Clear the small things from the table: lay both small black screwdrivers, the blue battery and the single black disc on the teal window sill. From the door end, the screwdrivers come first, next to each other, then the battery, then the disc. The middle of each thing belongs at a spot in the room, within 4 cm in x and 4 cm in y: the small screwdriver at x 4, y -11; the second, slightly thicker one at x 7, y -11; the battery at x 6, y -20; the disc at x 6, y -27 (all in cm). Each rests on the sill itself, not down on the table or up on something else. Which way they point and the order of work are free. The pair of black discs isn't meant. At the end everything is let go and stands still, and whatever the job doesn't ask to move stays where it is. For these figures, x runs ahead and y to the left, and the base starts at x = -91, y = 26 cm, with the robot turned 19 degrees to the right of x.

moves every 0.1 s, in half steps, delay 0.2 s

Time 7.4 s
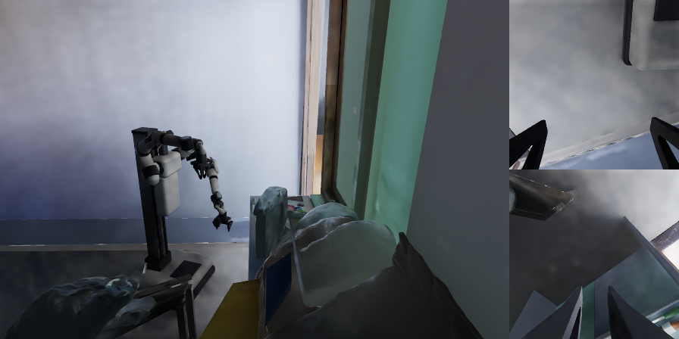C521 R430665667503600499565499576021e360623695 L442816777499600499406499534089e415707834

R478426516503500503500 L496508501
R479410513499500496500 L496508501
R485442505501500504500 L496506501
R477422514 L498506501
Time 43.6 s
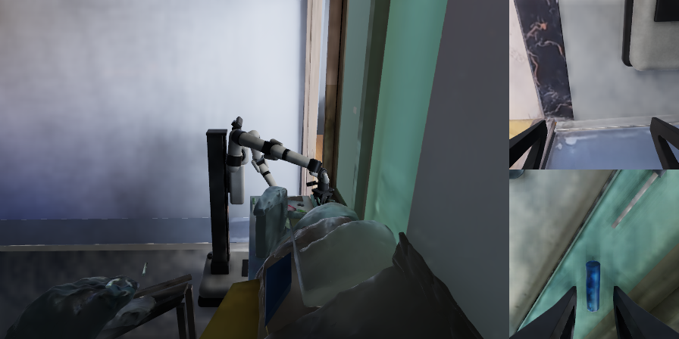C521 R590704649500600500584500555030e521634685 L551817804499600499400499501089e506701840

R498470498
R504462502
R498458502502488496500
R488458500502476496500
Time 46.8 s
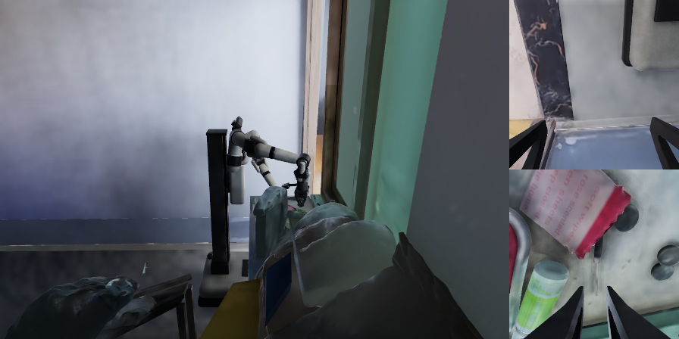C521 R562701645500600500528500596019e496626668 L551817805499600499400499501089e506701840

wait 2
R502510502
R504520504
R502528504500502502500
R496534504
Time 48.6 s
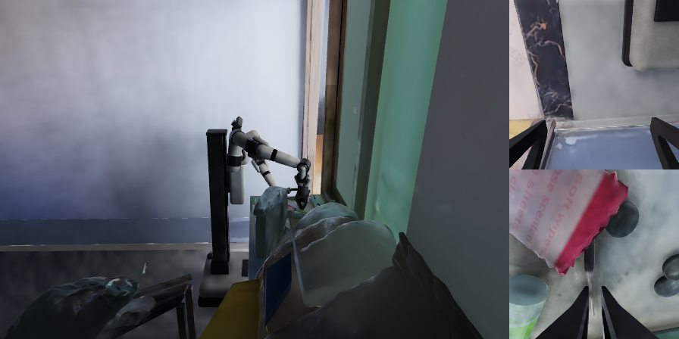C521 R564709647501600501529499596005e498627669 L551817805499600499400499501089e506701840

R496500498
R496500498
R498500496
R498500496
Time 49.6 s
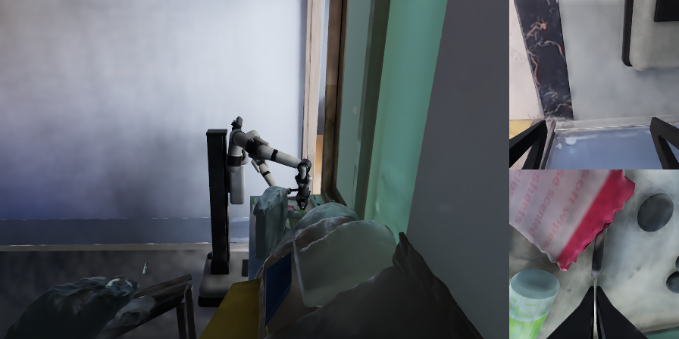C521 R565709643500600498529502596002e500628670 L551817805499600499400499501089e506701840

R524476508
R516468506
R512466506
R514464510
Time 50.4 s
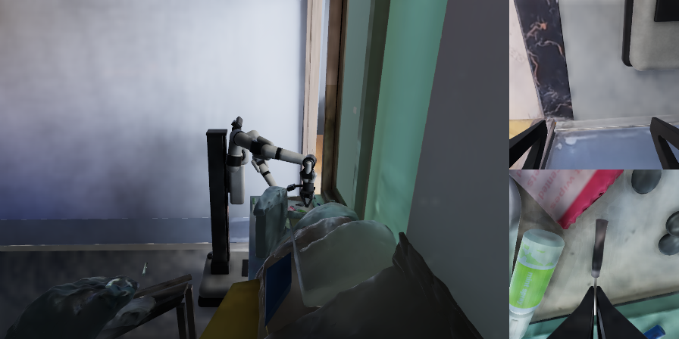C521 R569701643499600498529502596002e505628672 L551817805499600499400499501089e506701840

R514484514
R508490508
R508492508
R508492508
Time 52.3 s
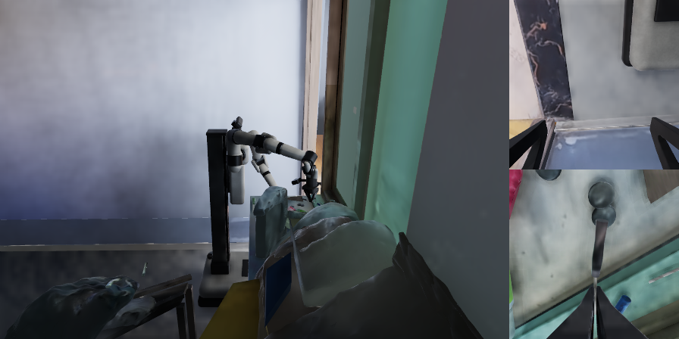C521 R577698652504600503562495579002e508623680 L551817805499600499400499501089e506701840

R516496522504536496500
R510498516504538498500
R512496514504538496500
R512496518504536496500
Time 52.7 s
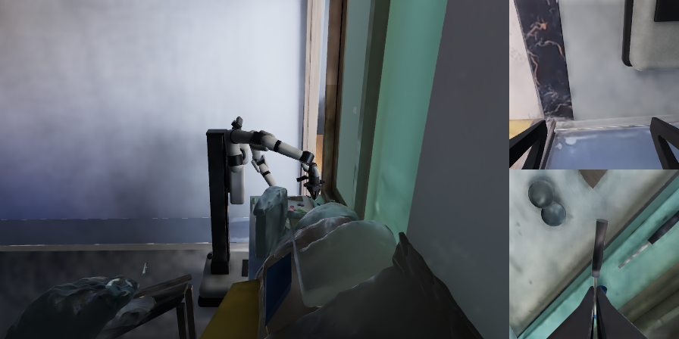C521 R582697657509600503579491560002e504620680 L551817805499600499400499501089e506701840

R512496518502536496500
R512496518502538496500
R512498520504536496500
R512498518504536496500
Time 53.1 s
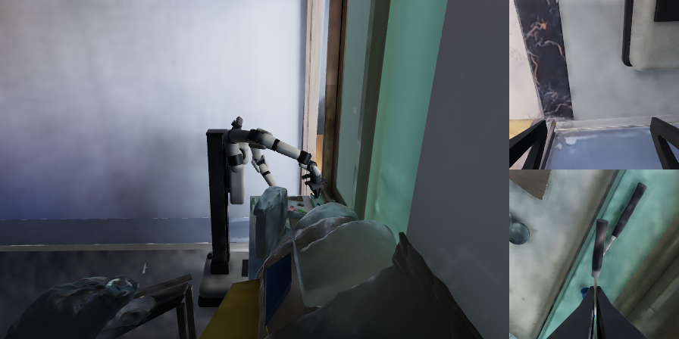C521 R585697661513599502592487538002e500617680 L551817805499600499400499501089e506701840

R510502516504536498500
R510506520504536498500e490496492
R510514518504528498500e496502492
R508518516504518498500
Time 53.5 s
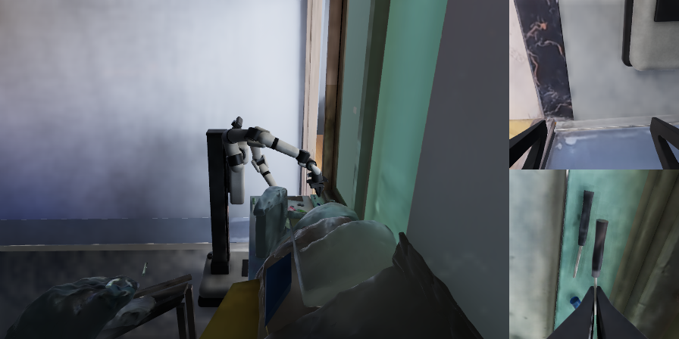C521 R589697664517599500598484512002e498616681 L551817804499600499400499501089e506701840

R498524500500512502500
R498524502
R502522508
R500522504
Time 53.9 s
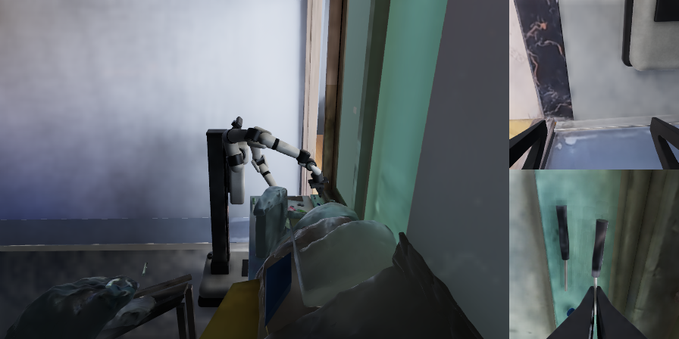C521 R590698666518598499598482504002e499616680 L551817805499600499400499501089e506701840

R498516502
R498512500
R500514500
R500516500
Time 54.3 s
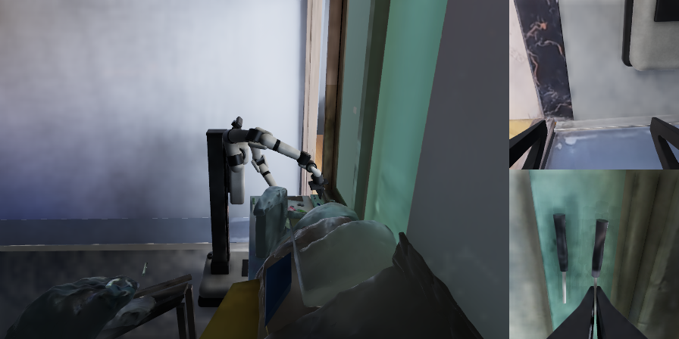C521 R591701666518598500598482504002e500617680 L551817805499600499400499501089e506701840

R498516502
R498512500
R498508500500500500512
R498508500500500502512
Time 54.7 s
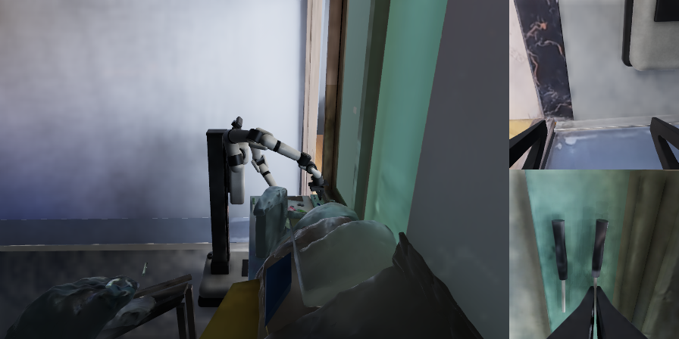C521 R591703667517598500598483504002e501617680 L551817805499600499400499501089e506701840

R498506500500500502508
R498506500
R498504498
R496504496
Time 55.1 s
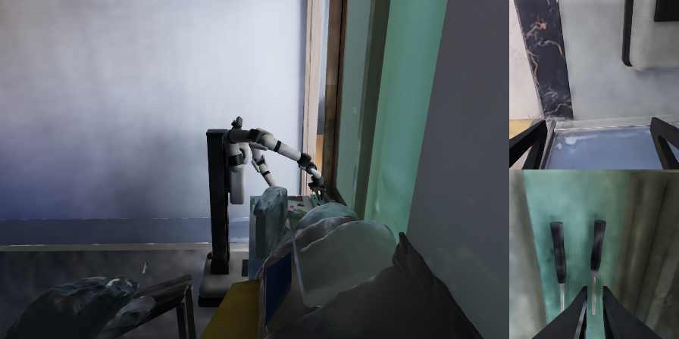C521 R591703667517598500598483504013e501617680 L551817805499600499400499501089e506701840

R498504498
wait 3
R496494500
R496484500
R494472500
R494464500
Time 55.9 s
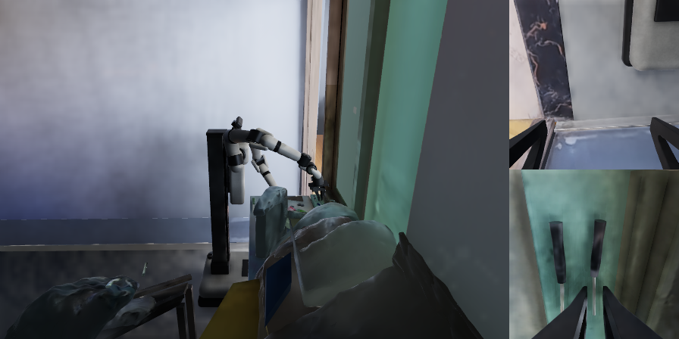C521 R591703667517599500598483504013e500617680 L551817805499600499400499501089e506701840

R484458496500504500500
R474464496502506502500
R452480488502508506510
R436492482500508506510
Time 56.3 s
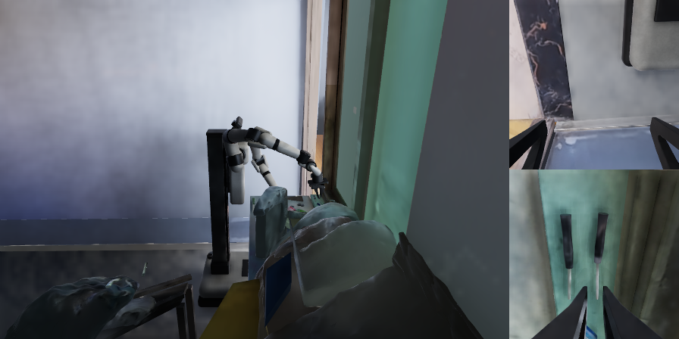C521 R588698666515599500599485503013e497615680 L551817805499600499400499501089e506701840

R426500480502510508514e436492474
R428496482502510508509e434498472
R442494482502508504505
R440496484500508504507
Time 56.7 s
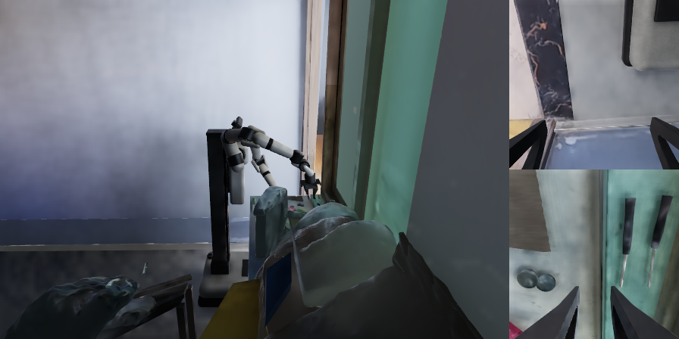C521 R575699663509600500600491496030e488614677 L551817805499600499400499501089e506701840

R438498484500508506507
R442496486500508506500
R468492490
R474492494500504502500e466510484
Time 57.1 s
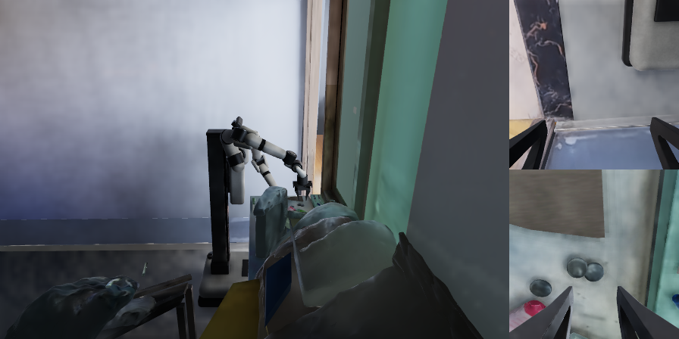C521 R563701660504600500600496491036e479614674 L551817805499600499400499501089e506701840

R472496496e464512482
R468500494502504502500
R466506490500504504500
R478498494500504502500
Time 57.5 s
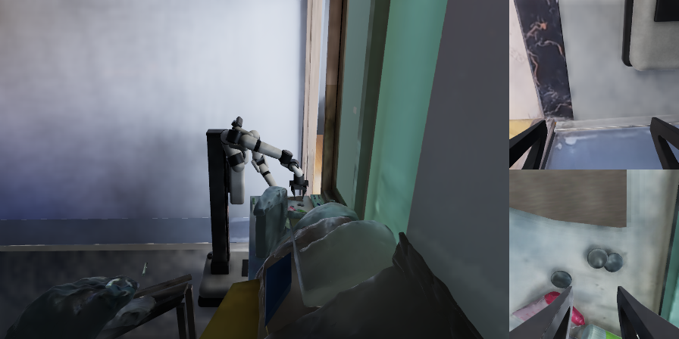C521 R558700659503600500599497489036e473615672 L551817805499600499400499501089e506701840

R486492498
R488492498
R486496498500502502500
R488494500e484508490
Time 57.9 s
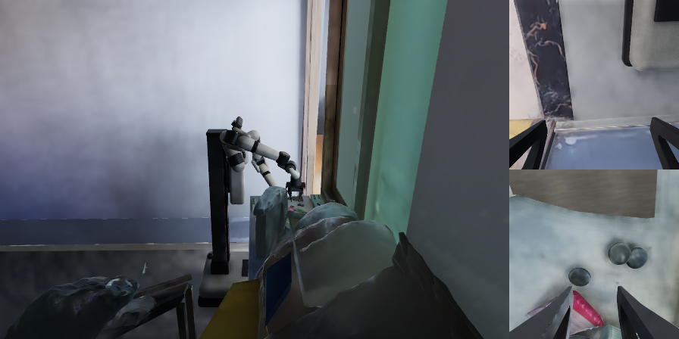C521 R554701658501600500599499487036e470616671 L551817805499600499400499501089e506701840

R488494500e482510490
R488496498
R488502498
R494500502
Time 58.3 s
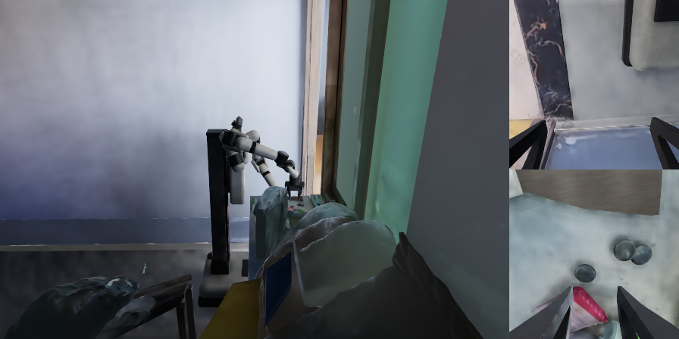C521 R553700657501600500599499486036e468617670 L551817805499600499400499501089e506701840

R498496504
R498496502
R498496502
hold
hold
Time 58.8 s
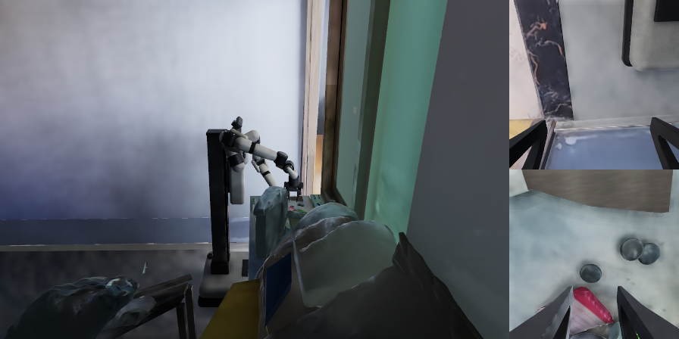C521 R552701658501600500599499487036e467617670 L551817805499600499400499501089e506701840

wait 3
R498508498500502500500
R496520498500506502500
R496528500500506502500
R498532504
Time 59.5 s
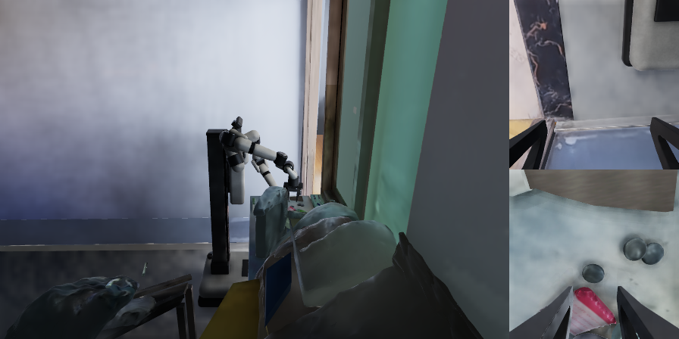C521 R551702657500600499599500484036e468618670 L551817805499600499400499501089e506701840

R500526506
R504518506
R504512506
R504510504
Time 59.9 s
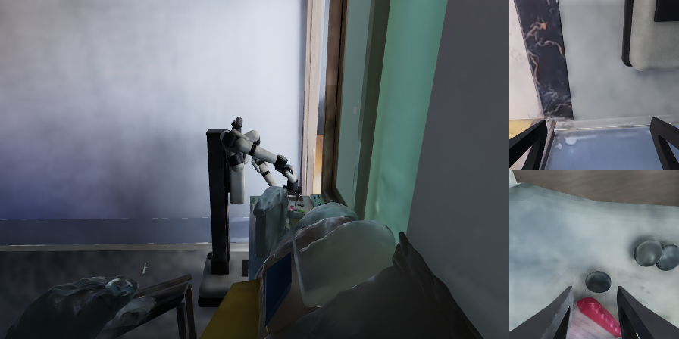C521 R550707656499600499599500483036e469618670 L551817805499600499400499501089e506701840

R504508504
R504508504e502506492
R504504504502502498495e500506494
R500504502502502500495
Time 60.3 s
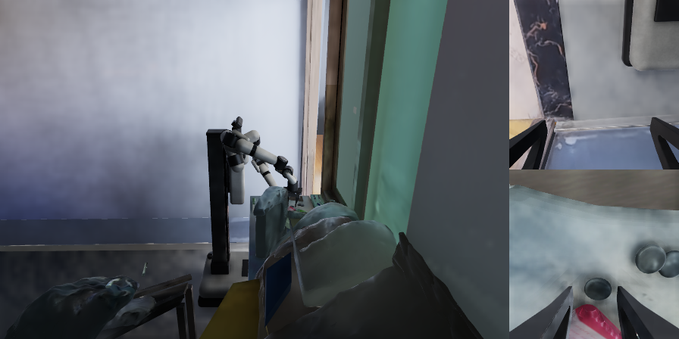C521 R551709657499600499599501483036e470618669 L551817805499600499400499501089e506701840

R496504496500502500490
R498500498500500500490
R498500498500500500490
R500502500502502500490
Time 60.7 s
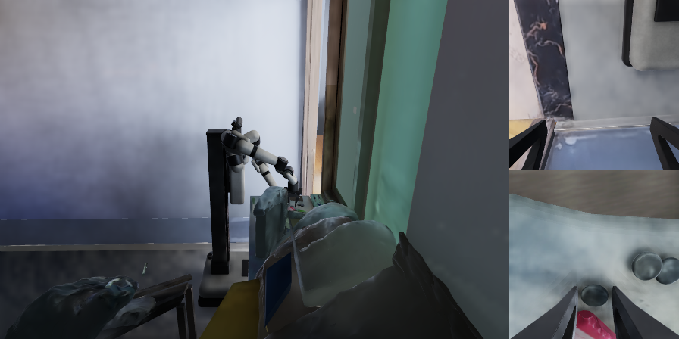C521 R551709657500600500599500483022e470619669 L551817805499600499400499501089e506701840

R498502498500502500490
R498500500500500500495
R498500500500500500495
R500492500500500500495
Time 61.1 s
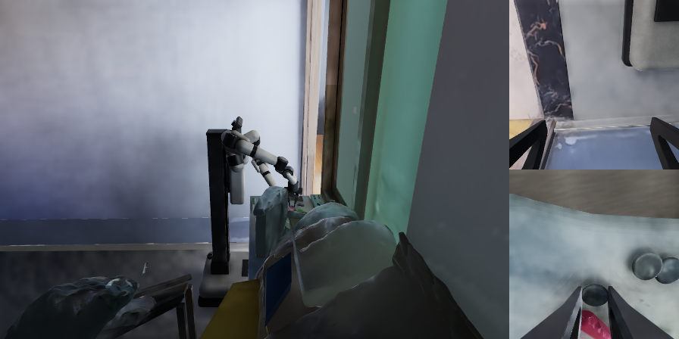C521 R551709657500600500599500483021e470619669 L551817805499600499400499501089e506701840

R500486500500500500505
R500476498
R502468500
R508458500
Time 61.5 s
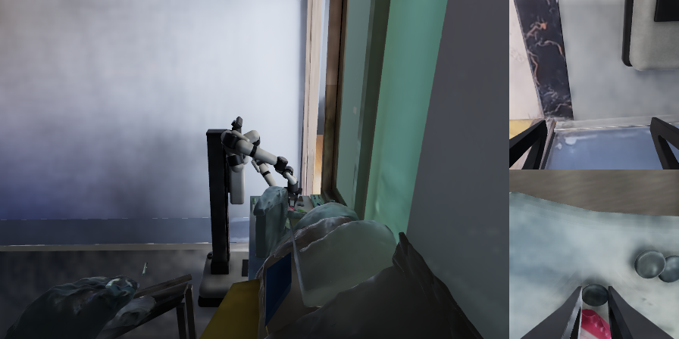C521 R550708657499600500598501483021e469619669 L551817805499600499400499501089e506701840

R510454500
R518452494
R526452490
R520470490
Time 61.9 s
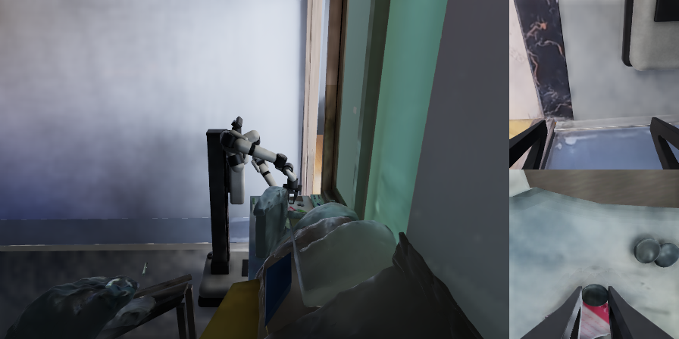C521 R551702657498600500598502482021e467618669 L551817805499600499400499501089e506701840

R512484502
R508492506
R508492506
R508492506
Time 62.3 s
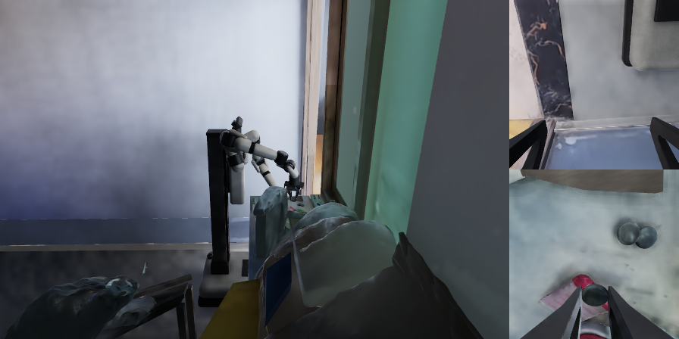C521 R552699655499600500598501481021e467618670 L551817805499600499400499501089e506701840

R506492506
R506494504
R504494502
R504494502
R502496500
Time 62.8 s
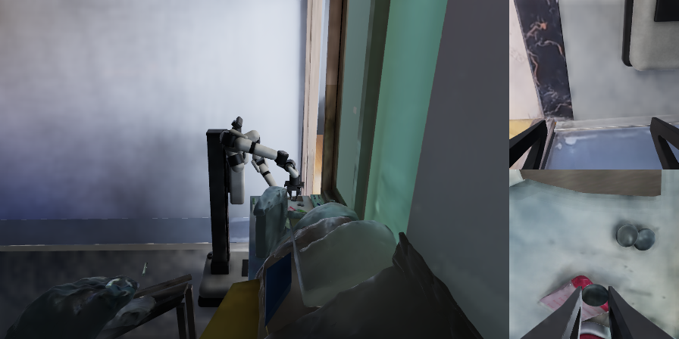C521 R553698655499600500598501482021e468618670 L551817805499600499400499501089e506701840

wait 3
R512498492
R524496484
R542498474
R548508468
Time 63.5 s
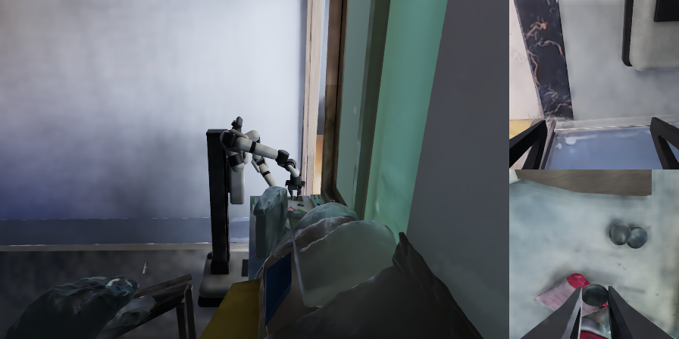C521 R556696654501600499598499482021e471618670 L551817805499600499400499501089e506701840

R554508462
R556508464
R532510480
R530512482
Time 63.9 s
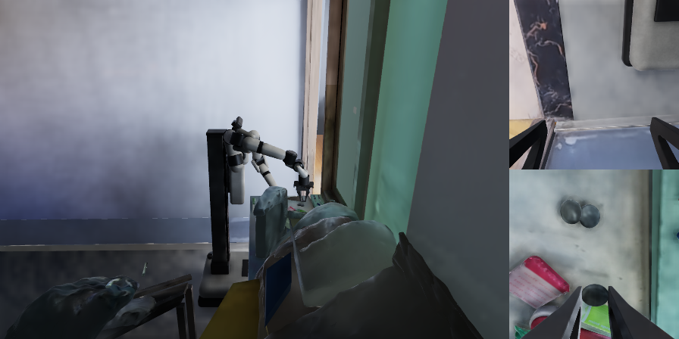C521 R567695646501600499598498482021e481618670 L551817805499600499400499501089e506701840

R538508472
R548506464
R544508470
R540512474
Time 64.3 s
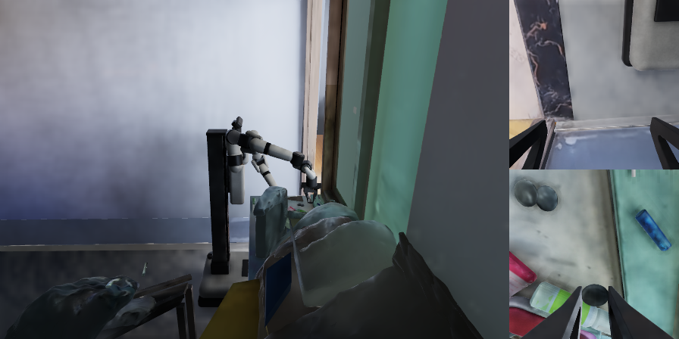C521 R576695641502600500598498482021e492621671 L551817805499600499400499501089e506701840

R538512474
R534514476
R530516480
R514516490
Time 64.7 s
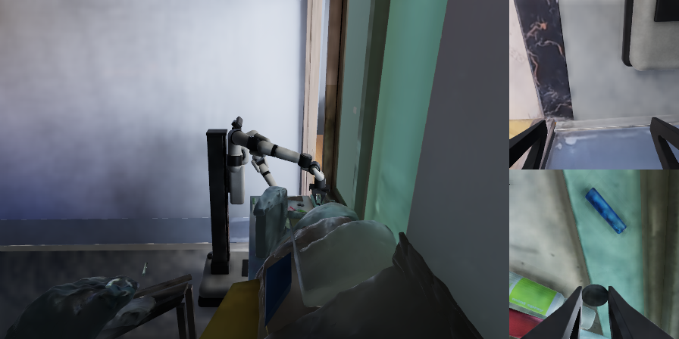C521 R585695635502600500598498482021e502625673 L551817805499600499400499501089e506701840

R508524492
R508526490
R504524490
R500524498
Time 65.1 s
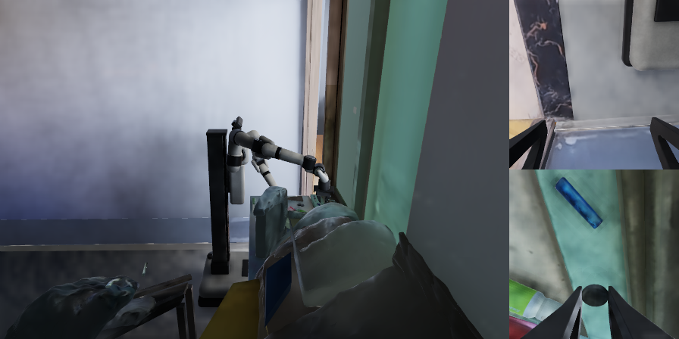C521 R588697633501600500598499482021e508628674 L551817805499600499400499501089e506701840

R500520498
R498518498
R498516496
R498514496
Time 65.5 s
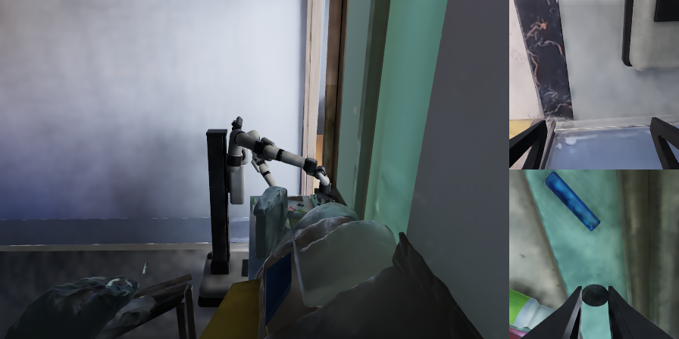C521 R588701633500600500598500482021e510630675 L551817805499600499400499501089e506701840

R498516498
R498516498
R498514498
R498514498
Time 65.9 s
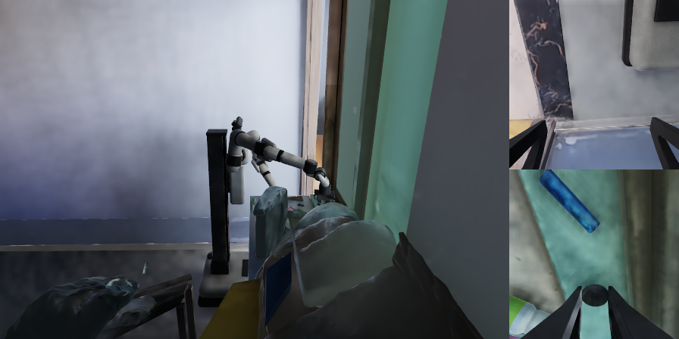C521 R588702633500600500598500482021e510631674 L551817805499600499400499501089e506701840

R498512498500500502514
R498510498500500502510
R498508498498500502506
R498504498
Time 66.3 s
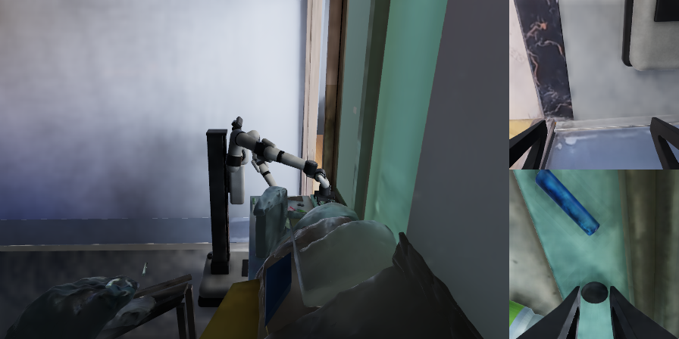C521 R588703633500600501598500482032e510632674 L551817805499600499400499501089e506701840

R496504498
hold
hold
hold
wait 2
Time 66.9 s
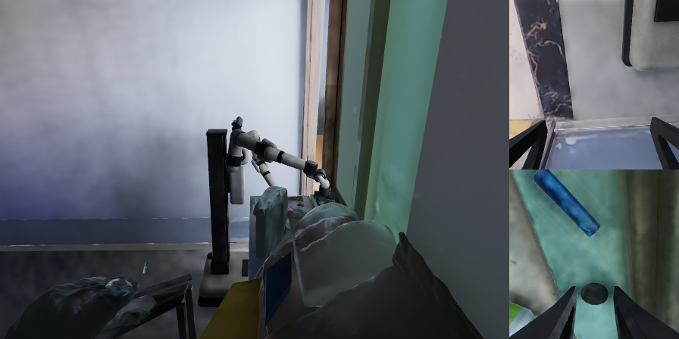C521 R588704633500600500598500483031e510632674 L551817805499600499400499501089e506701840

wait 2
R500490500
R500482500
R500472500
R500462500
R498456500500498498506
R494456502500494498506
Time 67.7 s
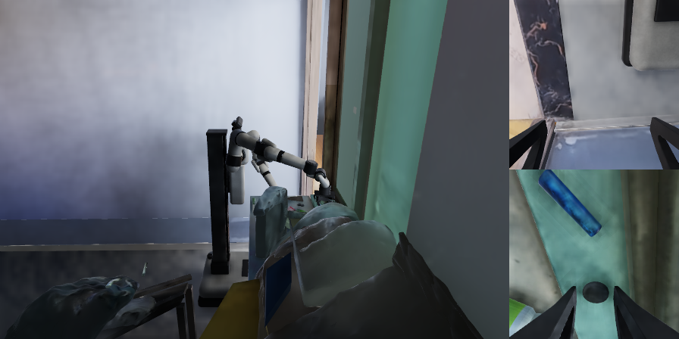C521 R588701633499600500599501483031e510630674 L551817805499600499400499501089e506701840

R482452514502492500514
R472450524502488500511
R466448530500488498519
R464442530500488498513
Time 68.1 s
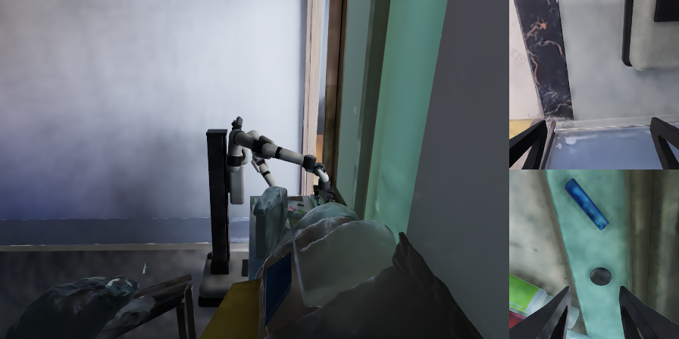C521 R585694636499600500599501489045e505626674 L551817805499600499400499501089e506701840

R468446528502490498515
R472452524502492498509
R478466516500494498510
R484472512500494500505
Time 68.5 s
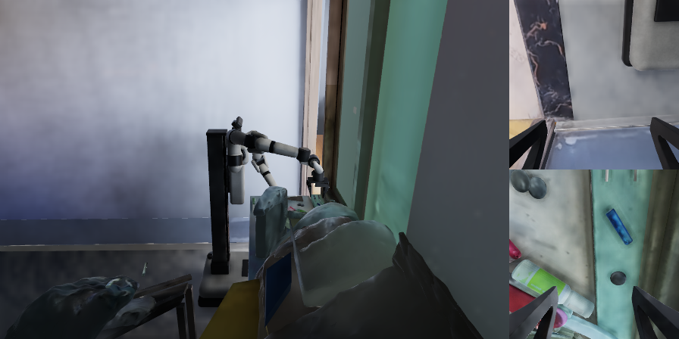C521 R579686643500600500600500498065e496620672 L551817805499600499400499501089e506701840

R490482506
R494490502
R496496500
R498494500
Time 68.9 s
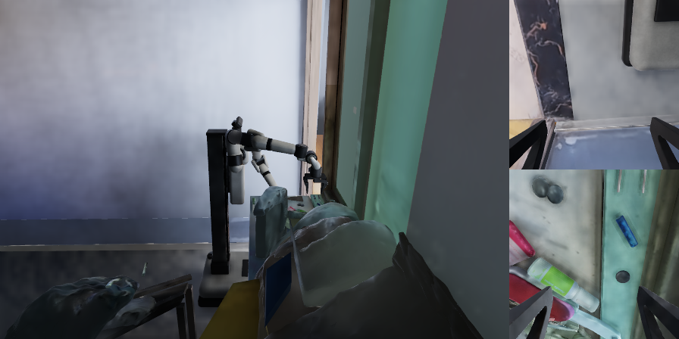C521 R577683644500600499600500500070e492619672 L551817805499600499400499501089e506701840

R498494500
R498494500
R500494500
R500494500
R500496500
hold
